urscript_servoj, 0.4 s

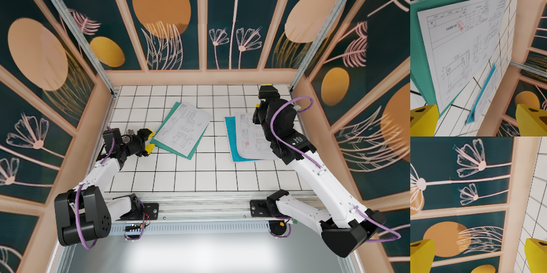R joints 29 58 60 -15 26 95, 339 -217 353, 98 -1 -20, -20 -2 -98, 73. L joints 11 68 28 -4 46 -66, 301 241 117, 63 -61 -48, 46 -20 87, 65. Camera -106 -2 845, 50 -1 -87, -2 -100 0
servoj([0.5024, 1.0155, 1.0458, -0.2565, 0.4578, 1.6561]) # right
rq_move(54) # right
servoj([0.1970, 1.1865, 0.4912, -0.0634, 0.8022, -1.1508]) # left
rq_move(77) # left

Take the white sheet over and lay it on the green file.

rq_move(51) # right
servoj([0.1981, 1.1428, 0.5364, -0.1151, 0.8607, -1.1442]) # left
rq_move(75) # left
